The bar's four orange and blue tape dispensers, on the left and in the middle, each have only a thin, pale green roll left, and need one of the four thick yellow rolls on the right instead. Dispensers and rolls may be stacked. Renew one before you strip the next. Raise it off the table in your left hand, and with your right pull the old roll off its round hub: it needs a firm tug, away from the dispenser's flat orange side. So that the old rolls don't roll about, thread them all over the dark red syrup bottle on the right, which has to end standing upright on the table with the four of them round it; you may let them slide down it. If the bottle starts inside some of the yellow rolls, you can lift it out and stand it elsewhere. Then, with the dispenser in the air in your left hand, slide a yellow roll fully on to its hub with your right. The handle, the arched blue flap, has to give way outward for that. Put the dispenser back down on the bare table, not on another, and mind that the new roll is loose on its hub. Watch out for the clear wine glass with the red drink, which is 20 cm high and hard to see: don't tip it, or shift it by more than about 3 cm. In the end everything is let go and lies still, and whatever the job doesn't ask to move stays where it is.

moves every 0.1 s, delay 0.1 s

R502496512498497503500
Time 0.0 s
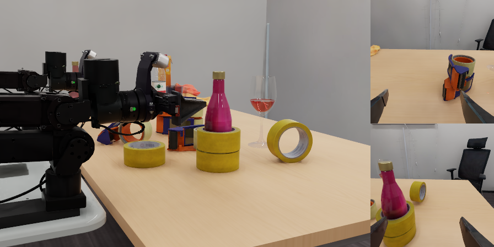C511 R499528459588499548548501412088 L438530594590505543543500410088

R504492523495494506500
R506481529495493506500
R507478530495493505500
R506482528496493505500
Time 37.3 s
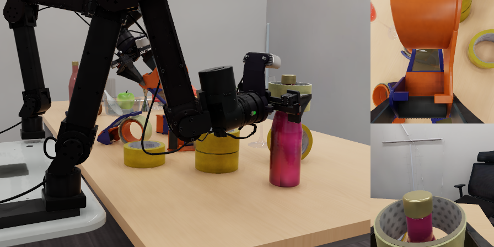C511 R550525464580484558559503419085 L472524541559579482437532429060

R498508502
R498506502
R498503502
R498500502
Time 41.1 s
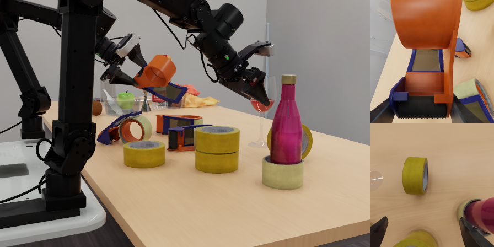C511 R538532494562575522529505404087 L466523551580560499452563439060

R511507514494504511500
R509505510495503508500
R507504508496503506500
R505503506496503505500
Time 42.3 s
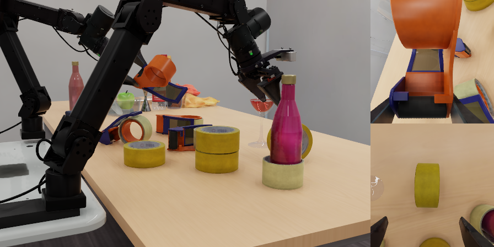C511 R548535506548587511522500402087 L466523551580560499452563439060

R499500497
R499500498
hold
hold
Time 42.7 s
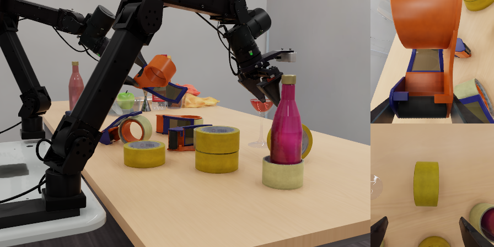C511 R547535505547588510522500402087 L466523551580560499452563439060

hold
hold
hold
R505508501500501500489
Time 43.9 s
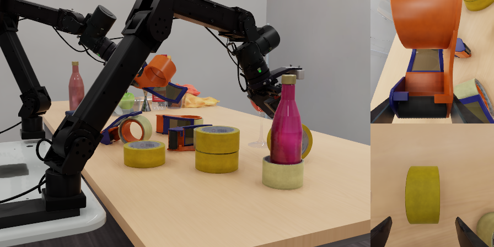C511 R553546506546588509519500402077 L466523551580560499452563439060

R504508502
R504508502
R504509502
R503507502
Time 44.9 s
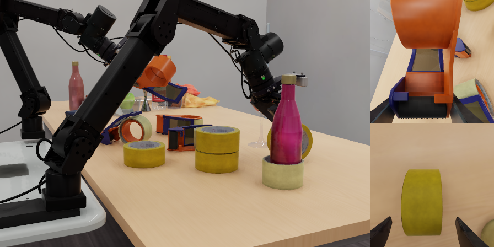C511 R555549507547588509520500402077 L466523551580560499452563439060

hold
hold
hold
R500500500501500500460
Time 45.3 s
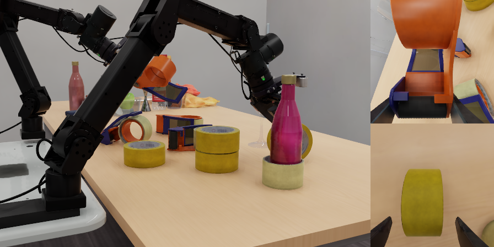C511 R555550507546588510520500402077 L466523551580560499452563439060

R500500500501500500460
R500499500500500499460
R501498500500500499460
R501498500500500499460
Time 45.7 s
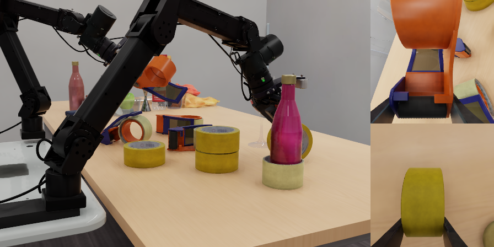C511 R555550507546588510520500402044 L466523551580560499452563439060

R501498500500500499460
R501498500
R500488500
R500477500
R495461501505502500490
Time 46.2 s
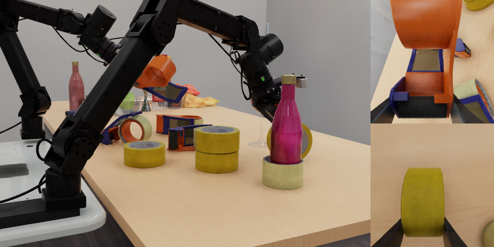C511 R555549507546588510521500402044 L466523551580560499452563439060

R488452503510503502490
R478451504515505504490
R473450506519506504490
R470452508521506505490
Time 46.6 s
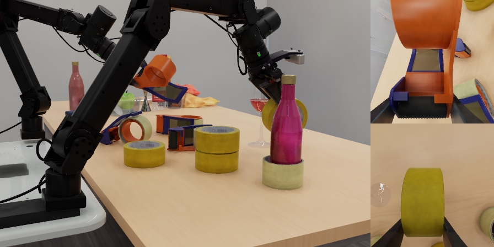C511 R550532508545588519516513402044 L466523551580560499452563439060

R467455511522506506490
R464455512522506506490
R462453514522505505490
R460452516521504505490
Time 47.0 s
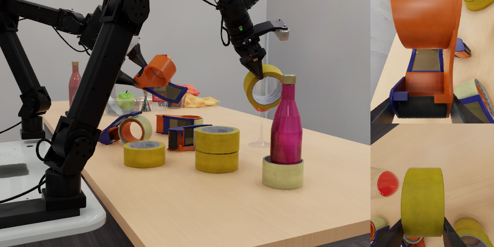C511 R538515511542583537507538408044 L466523551580560499452563439060

R459453517520504505490
R457456518519504505490
R455458519518503504490
R454460521516502504490
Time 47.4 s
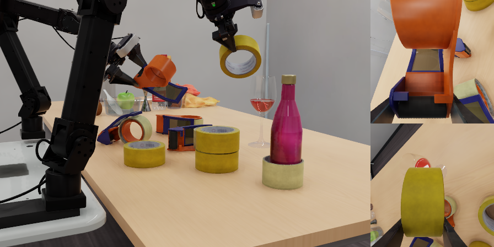C511 R522498517540574553499559419044 L466523551580560499452563439060

R455461523515502504490
R460472520512503506490
R465481517510504509490
R468486515508504510490
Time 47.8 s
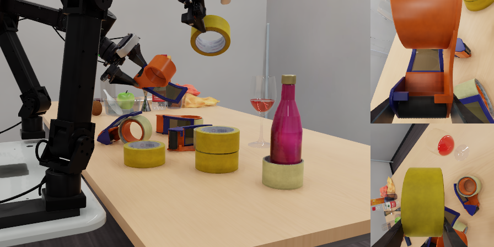C511 R505487525537568564493570429044 L466523551580560499452563439060

R468494516507504514490
R469501517506504517490
R480504512504503513490
R484508511503503513490
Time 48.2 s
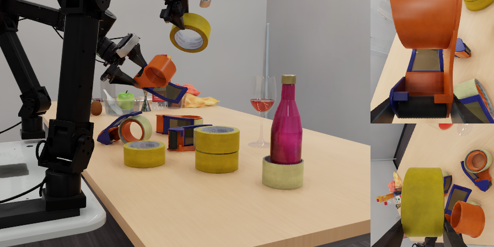C511 R493485530529569566478572434044 L466523551580560499452563439060

R486509510503503513490
R485510511502502514490
R490507509502500509490
R492505507502500507490
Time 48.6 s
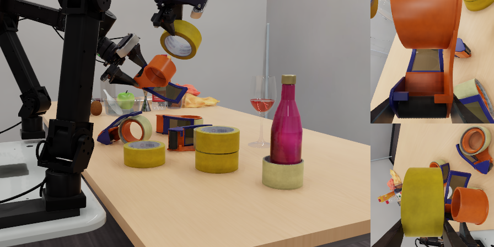C511 R489489532521572566465569436044 L466523551580560499452563439060

R493504506502501507490
R493503507502500507490
R493504507502500507490
R494505507501500506490
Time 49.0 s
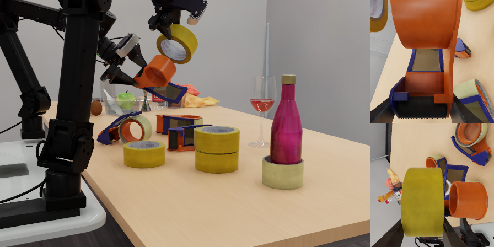C511 R487492533516574566458566437044 L466523551580560499452563439060

R494505507501500506490
R494505506502500506490
R495503505502499505490
R497499505502499503490
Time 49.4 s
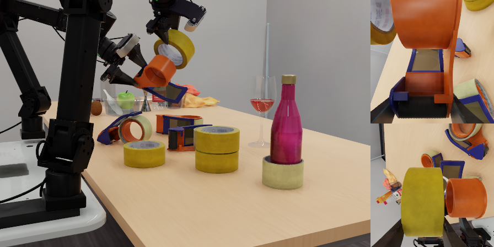C511 R485495534512575565453562437043 L466523551580560499452563439060

R499495504
R499496503
R499497503
R499497503
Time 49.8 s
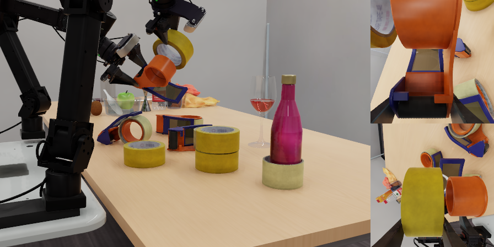C511 R485495535511575565453562437043 L466523551580560499452563439060

R499498502
R499499501
hold
hold
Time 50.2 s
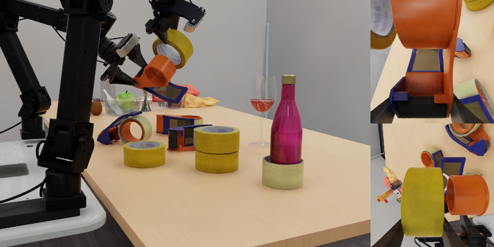C511 R485494535510574566453562438043 L466523551580560499452563439060

R497503501504499496490
R494507501507499492490
R493506502510498490490
R495501503512498489490
R497501500508499492490
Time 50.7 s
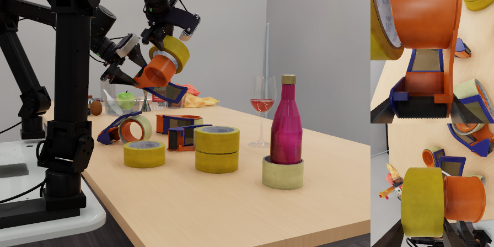C511 R482499535514569571458569441043 L466523551580560499452563439060

R496503496504500495490
R498505496502500497490
R501506498
R503505501
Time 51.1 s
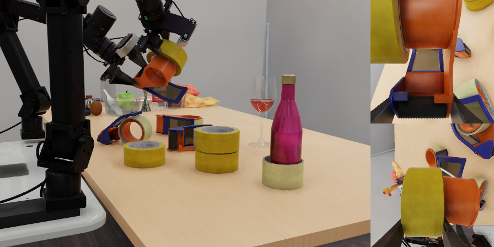C511 R480502533516565575462574444043 L466523551580560499452563439060

R503505501
R502503500498501501490
R501503499495502504490
R501502498492502507490
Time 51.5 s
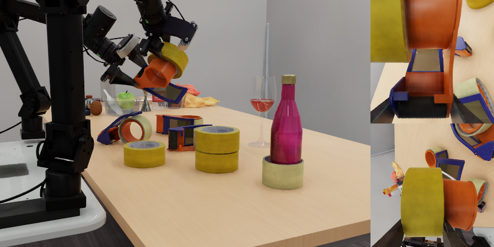C511 R481503534516565574461573444043 L466523552580560500453563439060

R500502497491502508490
R496504494493502507490
R493507490494501505490
R492508490497500503490
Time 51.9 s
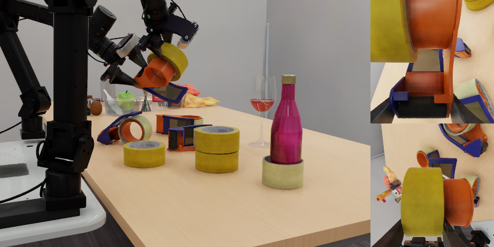C511 R481504533512572568454565439043 L466523551580560499452563439060

R492507491
R494505493
R494505494
R494506494
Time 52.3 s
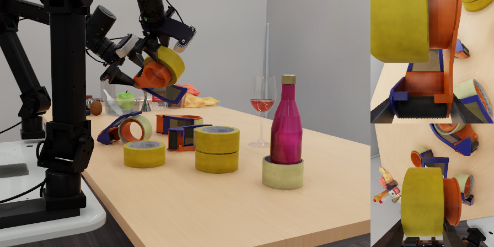C511 R479506530511573567453564439043 L466523550580560498451563439060

R493508493 L501499502
R493509492 L501499503
R494508493497500501490 L502498503
R495508494496500501490 L502498503
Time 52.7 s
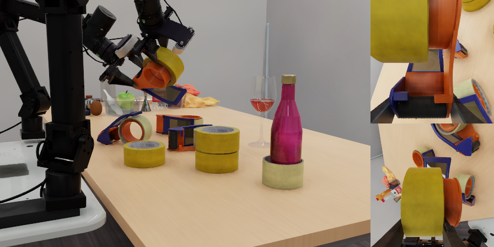C511 R478506529513571569453566441043 L465524550579561497450562440060

R495508494496499501490 L502498503
R495508494496499502490 L502498503
R495507495496499501490
R497503497 L498503497
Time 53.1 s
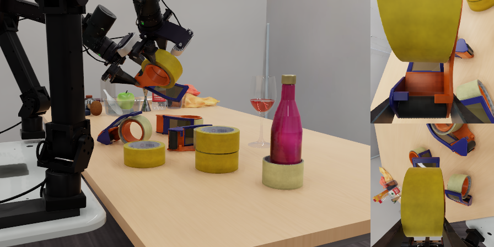C511 R477507528512573568453564440043 L466523551581559500454564438060

R497502498 L498503497
R499501498 L499502497
R499501498 L499502498
hold
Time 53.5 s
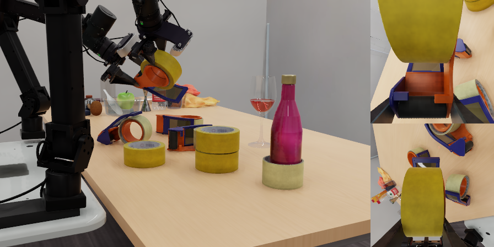C511 R477508528512574567453563439043 L466523551580560499453563439060

hold
hold
hold
R500500500500500500540
R500500500500500500540
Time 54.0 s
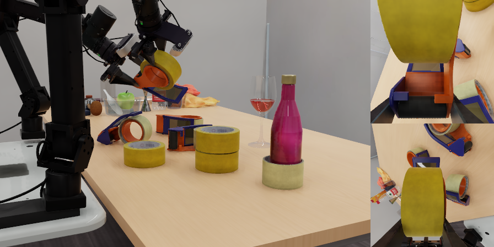C511 R477508528511574566453563438046 L466523551580560499452563439060

R500500501500500500538
R501500501500501500518 L501498499
R502501500500501500505 L501497499
R502501500 L501497499
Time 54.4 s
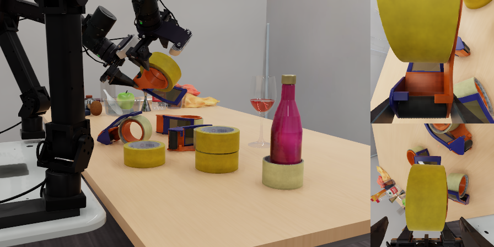C511 R476508528511574567453563438087 L465524551579561499451563439060

R502501500 L501498499
L501498499
R500494494 L501498499
R499486487
R501482482504496504500 L505495512497499500490
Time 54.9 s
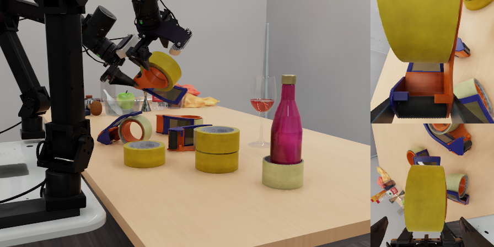C511 R476507527511574567453563438087 L466524551580560499452563439060

R504482481508492508500 L510491525494498502490
R504490487508490509500 L513489533493498503490
R501496493507489509500 L512493532492499504490
R500498496507489509500 L510497529491500505490
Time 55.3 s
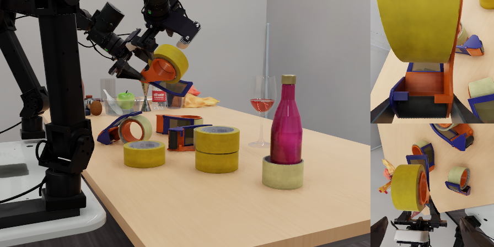C511 R480500521501568574451565441087 L470520562579561499455558432060

R499499498505492506500 L505499517494501504490
R499500498505492506500 L506499517494502503490
R501498497507491507500 L509500523492502504490
R503498495508490508500 L511500531491500505490
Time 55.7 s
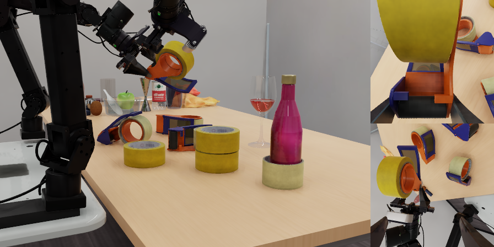C511 R481499519489561578450565442087 L474519572577564495454550426060

R500499497506492506500 L506501518493500504490
R499498497506492506500 L506504515492502503490
R501497496507491507500 L508507519491502504490
R503497495507490509500 L511508528490500504490
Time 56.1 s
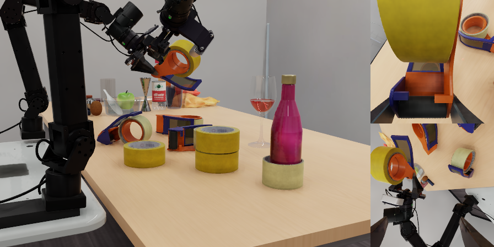C511 R483499518478553582450566443087 L478519583575566492455542421060

R499496497506492506500 L506506516493501503490
R498495497507492506500 L505509513492502503490
R500494496508491507500 L508512517490503503490
R503495495508491509500 L510516525489501504490
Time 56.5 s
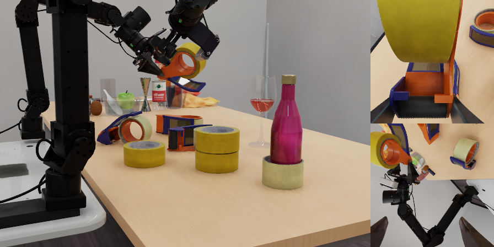C511 R485498516467545583450566444087 L482522594573568490457534417060

R500496496506493507500 L505512514492501503490
R496496498504495504500 L504512509492503502490
R495496500503497502500 L508513512490503502490
R496496500502498502500 L509519521489502503490
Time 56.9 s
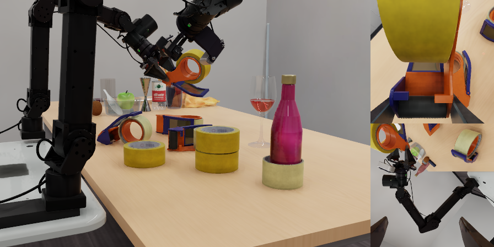C511 R487497515460539583449566445087 L485527604571569487458526413060

R497497500 L504515512491501503490
R497497500 L503515507491502502490
R498498500 L507517509490503501490
L508523516489502502490
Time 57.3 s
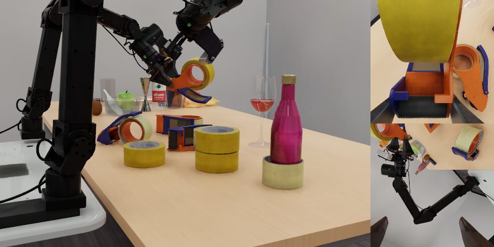C511 R486497515459537583449566445087 L489534613569571484460518410060

L504516510492502502490
L504515506491502501490
L506517507490503500490
L507525512489502501490
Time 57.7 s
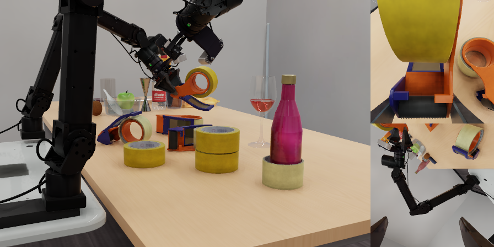C511 R486496515458537583449566445087 L492542621567571481462512408060

L503518507491502502490
L503517503491502501490
L505519503491503500490
L505524505490503500490
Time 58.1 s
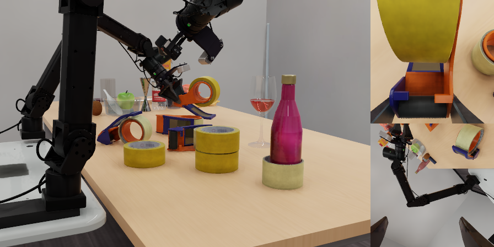C511 R486496515458537583449566445087 L494551629566572479464506407060

L501516501492502500490
L500511494493503499490
L501509489494504498490
L501513488494504498490
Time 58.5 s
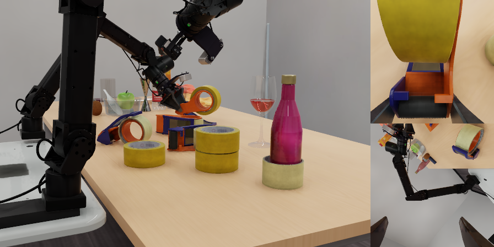C511 R486496515458537583448566445087 L495559633565572477465502406060

L499513488494503499490
L499510488494503499490
L499507488494503499490
L499506488494504499490
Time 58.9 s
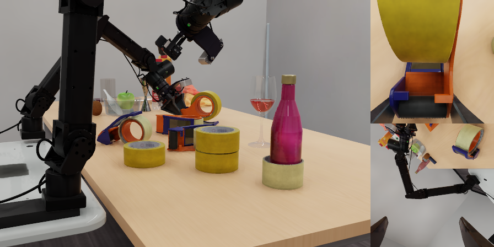C511 R486496515458537583448566445087 L495564633565572477465503407060

L499507487494504499490
L498507487494503499490
L498506487494503499490
L499503487494503499490
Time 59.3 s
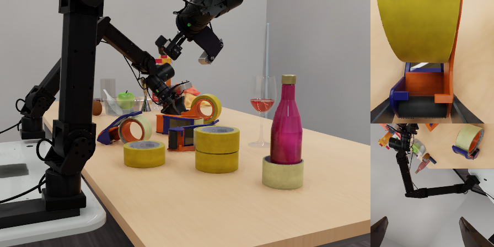C511 R486496515458537583448566445087 L495567633565572477464503407060

L498502487494503500490
L498501487494503500490
L498501487494503500490
L497502487494503500490
L497502487494503500490
